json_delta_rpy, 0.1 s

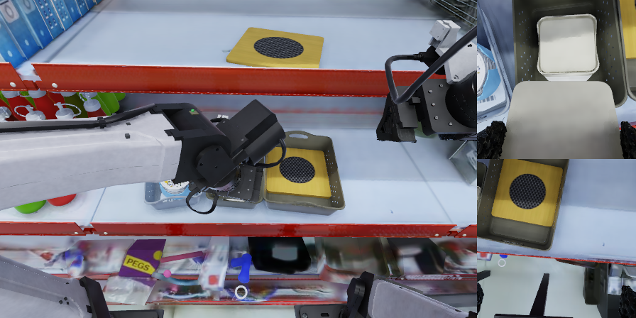R 191 -272 309, 49 1 -87, 1 -100 -1, 94. L 235 0 141, 53 -8 -85, -20 -98 -3, 80. Camera -82 -1 548, 68 -4 -73, -3 -100 2

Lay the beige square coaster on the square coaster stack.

{"left": {"position": {"x": 0.1, "y": -0.4, "z": -0.3}, "grip": 0.80}}
